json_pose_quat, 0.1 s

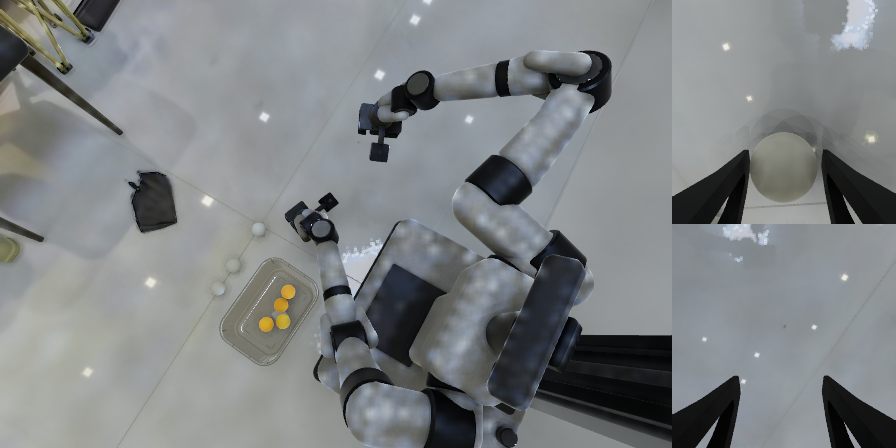R 369 -367 239, 15 -1 -99, 89 45 12, 53. L 439 -98 24, 18 -5 -98, -93 33 -18, 47. Camera 193 118 1239, 13 -21 -97, -86 -51 0
{"right": {"position": [0.369, -0.367, 0.239], "rotation": [0.066, 0.525, 0.848, 0.032], "gripper": 0.053}, "left": {"position": [0.439, -0.098, 0.024], "rotation": [0.056, -0.575, 0.813, -0.073], "gripper": 0.047}}

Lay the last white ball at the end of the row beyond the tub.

{"right": {"position": [0.368, -0.367, 0.239]}, "left": {"position": [0.440, -0.099, 0.026], "rotation": [0.056, -0.576, 0.812, -0.076], "gripper": 0.040}}
